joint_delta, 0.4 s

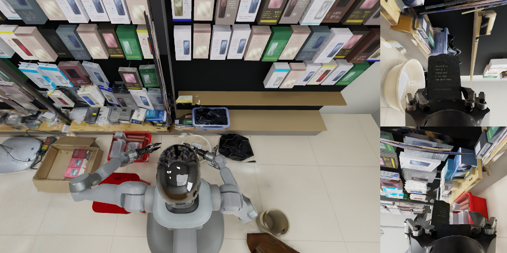R joints -66 63 12 100 94 -41 -8, 428 12 337, 47 87 -15, 7 -21 -97, 87. L joints 41 -18 32 -85 -123 30 42, 428 214 319, 46 -86 -23, 6 -23 97, 72. Camera -91 -33 1587, 48 1 -88, 2 -100 0

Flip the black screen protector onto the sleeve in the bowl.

R581533409382567506420499 L489374499557529511573494
